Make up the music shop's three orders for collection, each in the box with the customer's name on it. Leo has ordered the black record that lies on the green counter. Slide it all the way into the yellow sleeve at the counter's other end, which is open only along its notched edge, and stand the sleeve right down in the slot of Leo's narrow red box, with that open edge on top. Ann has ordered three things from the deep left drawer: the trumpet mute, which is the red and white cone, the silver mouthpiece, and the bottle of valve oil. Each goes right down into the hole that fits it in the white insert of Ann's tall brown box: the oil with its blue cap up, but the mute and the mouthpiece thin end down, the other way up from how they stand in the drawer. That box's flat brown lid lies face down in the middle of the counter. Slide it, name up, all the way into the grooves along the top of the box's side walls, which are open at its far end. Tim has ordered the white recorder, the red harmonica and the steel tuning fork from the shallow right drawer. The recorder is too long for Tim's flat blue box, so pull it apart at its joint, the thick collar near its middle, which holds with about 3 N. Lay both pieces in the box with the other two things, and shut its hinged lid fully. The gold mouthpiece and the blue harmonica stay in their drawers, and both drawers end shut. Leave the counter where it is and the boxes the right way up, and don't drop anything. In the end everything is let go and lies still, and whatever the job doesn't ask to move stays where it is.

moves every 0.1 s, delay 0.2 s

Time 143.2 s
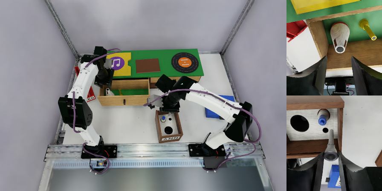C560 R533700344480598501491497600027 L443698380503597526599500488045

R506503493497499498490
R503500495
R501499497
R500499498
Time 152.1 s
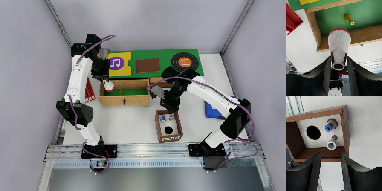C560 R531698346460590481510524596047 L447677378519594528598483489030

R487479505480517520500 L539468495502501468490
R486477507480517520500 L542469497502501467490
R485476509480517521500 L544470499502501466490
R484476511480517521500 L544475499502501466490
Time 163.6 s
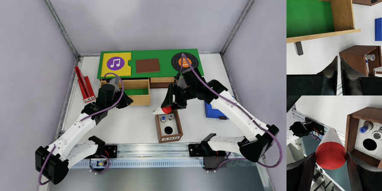C560 R526681339439577516579561509056 L482696358548554569581442489005

R530511475499505465490 L481510512513484527500
R525508477500506467490 L481510513513484527500
R521505478502506468490 L480511514513484527500
R511511483503505474490 L485511514513486527500
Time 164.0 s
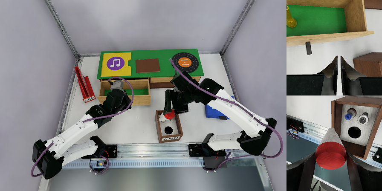C560 R530683332463591517593535514056 L481699359530555578592463491005

R505519487503503479490 L489508515513488525500
R512533491501504483490 L495507520512492522500
R518541494499505485490 L498504525511494518500
R521539496498506487490 L498500524509496512500
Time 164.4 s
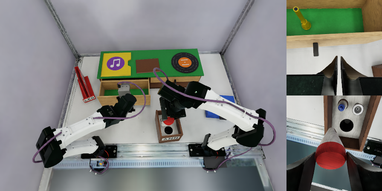C560 R528685326479596520597517517056 L480706360511555583599488495005

R516535499497505487490 L497494532507496507500
R508529502496504487490 L495489541507496503500
R507524502496504489490 L494488551506496502500
R509520500497503490490 L497486555505498501500
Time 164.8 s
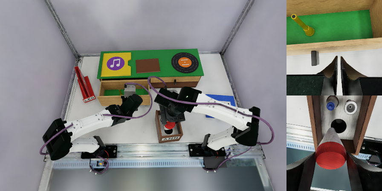C560 R531695326489598519598508515056 L479710367503553585600499497005

R512511499498503493490 L502484556505500499500
R514506498499504495490 L503483556505501499500
R514506498499504494490 L503483554505501499500
R514506498499504494490 L502483549505500499500
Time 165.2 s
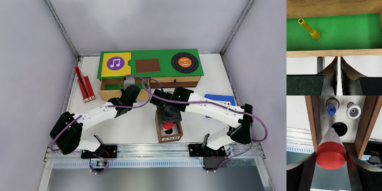C560 R530698326493598517599504515056 L477711380499553585600501501005

R514505498499503495490 L502484542505500499500
R512504498499502496490 L501484536505500499500
R510502498499501497490 L501484532505500499500
R506499498 L501484529505500498500
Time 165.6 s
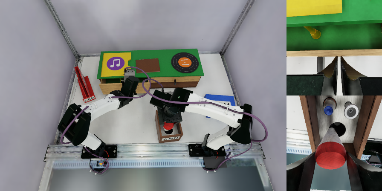C560 R531700326497599516599501513056 L476711391498553585600502501005

R503497499 L500484526505500498500
R502498500 L501485521505500498500
L500485521505499498500
L500485521505499498500
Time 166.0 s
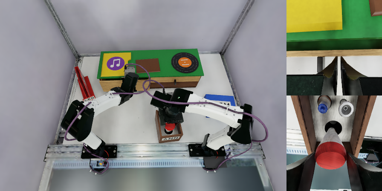C560 R533700325498599516599499513056 L476711395498554584600502501005

L500485523505499498500
L500485523505499498500
L500485521505499499500
L500485518505499499500
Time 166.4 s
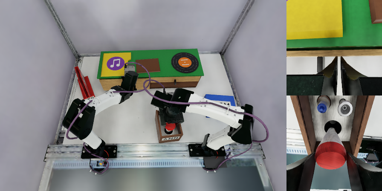C560 R533700325498599516599500513056 L476711398498553584600502501005

L500485515505499499500
L500485513505499498500
L500485513505499498500
L500485513505499498500
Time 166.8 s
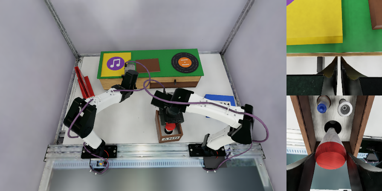C560 R533700325498599516599500513056 L476711399498553585600502501005

L500486510504499498500
L500490507503500499500
L501492505503500499500
L500492505503499499500
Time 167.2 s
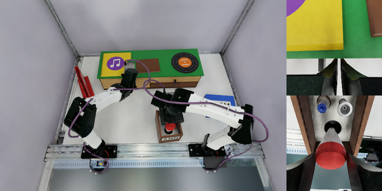C560 R533700325498599516599500513056 L476709401498552585600502501005

R500501502500501499490 L501492505503499498500
R500502504499502499490 L500492505503499498500
R500505504499502497490 L501492505503499498500
R499508504498502496490 L501492505503499498500
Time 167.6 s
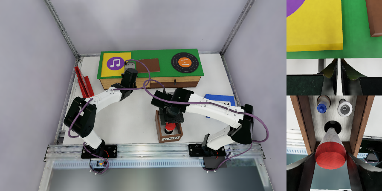C560 R533700326498599516599500512056 L476709401498552585600502501005

R498509502498501496490 L501492505503499498500
R498510502498500495490 L501493505503499498500
R498510501498500495490 L501493505503499498500
R498509501498500496490 L501493505503499498500
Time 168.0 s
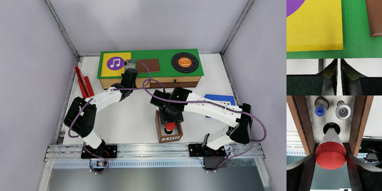C560 R533702326501599515599497511056 L476709401498552585600502501005

R497510501497500495490 L501493505503499498500
R497510501497500495490 L501493505503499498500
R497510502498500495490 L501492505503499498500
R498510501499500498490 L501493505503499498500
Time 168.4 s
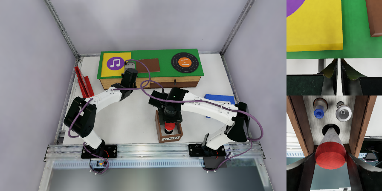C560 R533704327505599513599493511056 L476709401498552585600502501005

R499509500 L501493505503499498500
R499508500 L501492505503499498500
R500508500501500502490 L501492505503499498500
R499507500501499503490 L501493505503499498500
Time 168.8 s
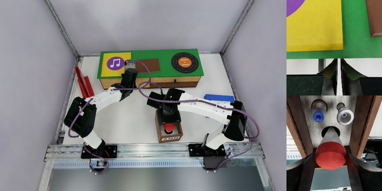C560 R533707326508599512599491511056 L476709401498552585600502501005

R499506500501499503490 L501493505503499498500
R499504500502499504490 L501493505503499498500
R498505500502499504490 L501493505503499498500
R499504500502499503490 L501492505503499498500
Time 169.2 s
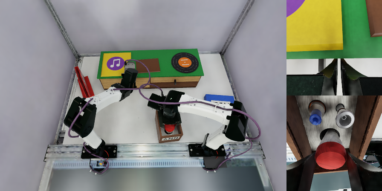C560 R534710326507599512599492511056 L476709401498552585600502501005

R498505500502499503490 L501492505503499498500
R498506500502499504490 L501492505503499498500
R499505500502499503490 L501493505503499498500
R499505499502498504490 L501492505503499498500
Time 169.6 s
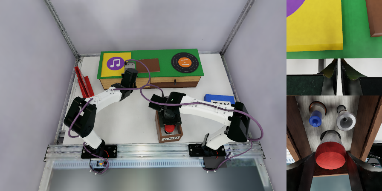C560 R534712326504599513599494511056 L476709401498552585600502501005

R499505499502498503490 L500493505503499498500
R499505499501498503490 L501493505503499498500
R499506499501498503490 L501492505503499498500
R500507499501498503490 L501492505503499498500
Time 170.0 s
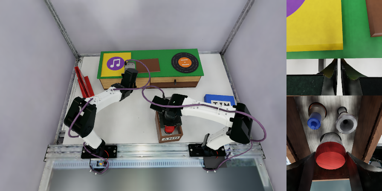C560 R534714326501599515599497511056 L476709401498552585600502501005

R500506499501498502490 L501492505503499498500
R500504499 L501492505503499498500
R499504499 L501493505503499498500
R499503500 L501492505503499498500
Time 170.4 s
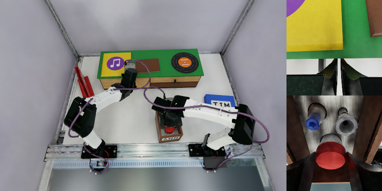C560 R534715326499599516599500511056 L476709401498553585600502501005

R499503499 L501492505503499498500
R499503500 L501492505503499498500
R499503500 L501493505503499498500
R500500500500500500490 L501492505503499498500
L501493505503499498500
L501493505503499498500
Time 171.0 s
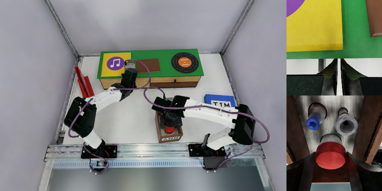C560 R534715326498599516599500512056 L476709401498553585600502501005

L501492505503499498500
R500500500500500500514 L500489490501496496500
R500500500500500500509 L499485476499493494500
R500500500500500500509 L497481462496490492500
L494483462495491494500
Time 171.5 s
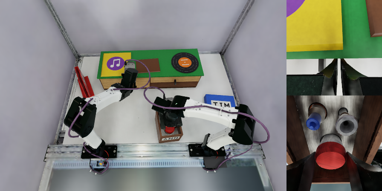C560 R534715326499599516599500512066 L476709401498552585600501502005

R507498497499500497500 L499494456490490492500
R514498493497500494500 L502509455485488490500
R514483493497499494500 L507519458481486489540
R514468493497499494500 L510518461481486488540
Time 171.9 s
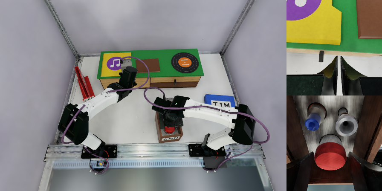C560 R535715326499599516599499512065 L478697396498549587599486510005

R510462496498498496500 L506517468483487491540
R509454500499497497500 L505521472482487493540
R511454504500496498500 L505526474481488494540
R511454506501496499500 L506526475481489495530
